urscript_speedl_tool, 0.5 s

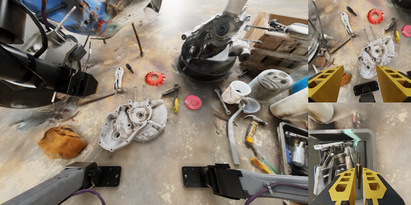R 733 442 -3, 23 90 38, 88 -3 -47, 10. L -225 238 206, 12 89 45, 97 0 -26, 67. Camera 531, -1 86 51, 100 1 0

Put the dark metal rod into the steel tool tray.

speedl(in_tool([-0.036, -0.001, 0.059, 0.01, -0.01, 0.01]), a=5) # right
rq_move(255) # right
speedl(in_tool([0.000, 0.000, 0.000, 0.00, 0.00, 0.00]), a=5) # left
rq_move(70) # left
